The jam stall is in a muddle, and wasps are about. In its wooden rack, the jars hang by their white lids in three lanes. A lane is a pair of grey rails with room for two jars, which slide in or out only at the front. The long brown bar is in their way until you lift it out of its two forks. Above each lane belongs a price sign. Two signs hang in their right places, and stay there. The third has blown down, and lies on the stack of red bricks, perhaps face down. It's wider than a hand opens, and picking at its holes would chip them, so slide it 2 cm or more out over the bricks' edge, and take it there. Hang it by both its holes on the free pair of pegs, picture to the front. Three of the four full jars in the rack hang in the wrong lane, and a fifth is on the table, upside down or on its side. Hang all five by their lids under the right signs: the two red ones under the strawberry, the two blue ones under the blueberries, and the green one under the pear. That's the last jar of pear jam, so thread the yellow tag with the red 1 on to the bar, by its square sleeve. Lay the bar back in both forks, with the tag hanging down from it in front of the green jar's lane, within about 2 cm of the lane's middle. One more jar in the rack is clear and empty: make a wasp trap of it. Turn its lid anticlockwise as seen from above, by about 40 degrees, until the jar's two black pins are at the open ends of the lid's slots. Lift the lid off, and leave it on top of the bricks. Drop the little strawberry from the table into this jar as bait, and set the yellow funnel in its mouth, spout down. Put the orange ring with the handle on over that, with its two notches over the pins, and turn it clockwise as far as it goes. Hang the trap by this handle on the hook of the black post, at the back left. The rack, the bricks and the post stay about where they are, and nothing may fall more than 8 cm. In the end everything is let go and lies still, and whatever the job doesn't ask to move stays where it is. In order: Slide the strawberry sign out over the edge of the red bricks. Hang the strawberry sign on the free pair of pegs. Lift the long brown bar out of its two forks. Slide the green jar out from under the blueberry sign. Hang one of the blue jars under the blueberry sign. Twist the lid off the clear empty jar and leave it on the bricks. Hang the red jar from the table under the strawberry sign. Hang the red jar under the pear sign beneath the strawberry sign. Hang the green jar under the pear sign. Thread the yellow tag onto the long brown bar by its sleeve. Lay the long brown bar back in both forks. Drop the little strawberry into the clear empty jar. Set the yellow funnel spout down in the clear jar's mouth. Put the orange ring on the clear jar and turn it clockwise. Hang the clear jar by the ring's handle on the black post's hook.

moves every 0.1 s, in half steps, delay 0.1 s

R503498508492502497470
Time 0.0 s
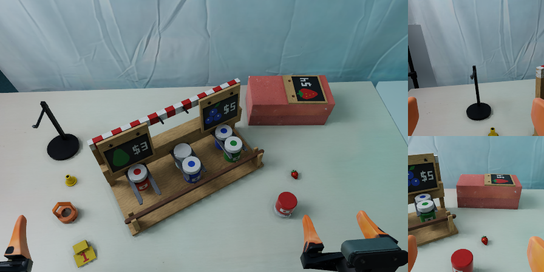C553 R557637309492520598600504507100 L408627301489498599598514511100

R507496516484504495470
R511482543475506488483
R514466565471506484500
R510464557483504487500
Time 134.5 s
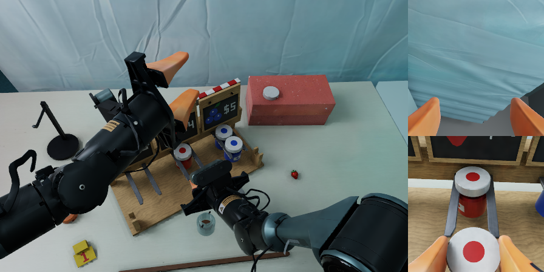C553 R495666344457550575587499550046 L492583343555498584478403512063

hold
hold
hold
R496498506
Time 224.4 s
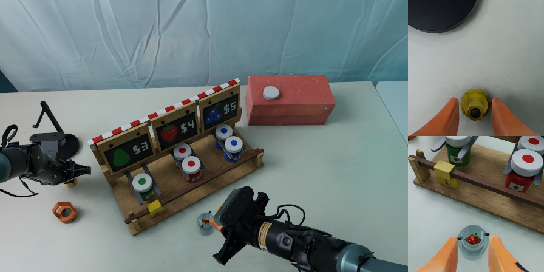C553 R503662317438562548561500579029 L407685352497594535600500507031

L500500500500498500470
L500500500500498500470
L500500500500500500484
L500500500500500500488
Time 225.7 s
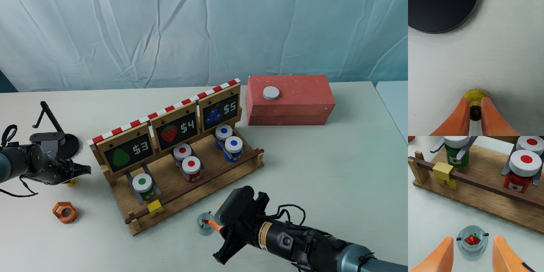C553 R504661317438562549562500578040 L407684352497594535600500507013

R496424532501534518500 L551424461524512502490
R492420534495534520500 L562438444530512498490
R486424527487530519500 L562456438530510496490
R483432519485524515500 L554464439530508496490
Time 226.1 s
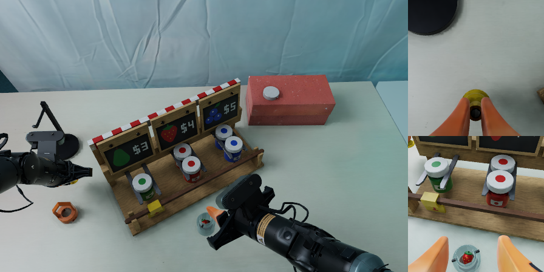C553 R503651321443557559575508566045 L414673346499589546600500502013

R487430519477528517500 L556456439537504488490
R491424519473532518500 L558446440541504485490
R489424513467530520500 L559436450545506481490
R488426507463526522500 L559432462546504477490
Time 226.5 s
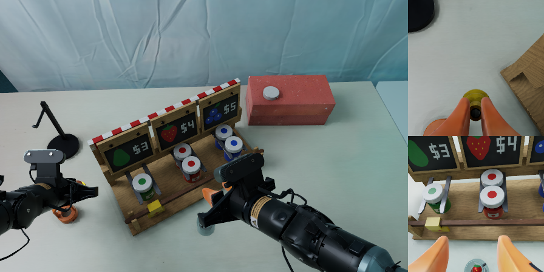C553 R502641325448560561584521551045 L424665336506577563600495497013

R476432492460516524500 L558426478544504473490
R469434482458508527500 L557424486542504471490
R460432473460500530500 L559418492542508469490
R454430471462496534500 L558414496542510471490
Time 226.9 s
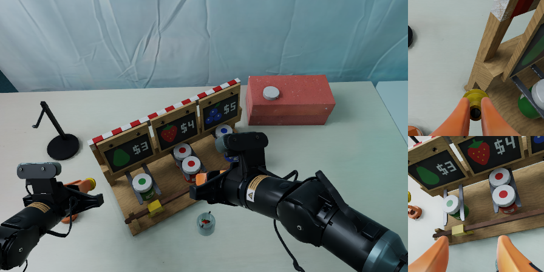C553 R499631324445566552584543534045 L433653332518558579598481492013

R450428471466492536500 L560408496540512470490
R448428473468492536500 L562404496540514472490
R449426477469490538500 L562402496538514470490
R451424481469490540500 L561400494538514468490
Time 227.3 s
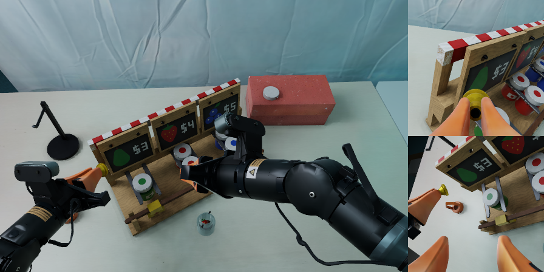C553 R491619320431562538572565524045 L444639332532535588593471478013

R457422487471492542500 L559396492536514466490
R458420491473494542500 L559390490538516466490
R466420500475498543500 L557384488538516466490
R470420506475500543500 L557378486538518464490
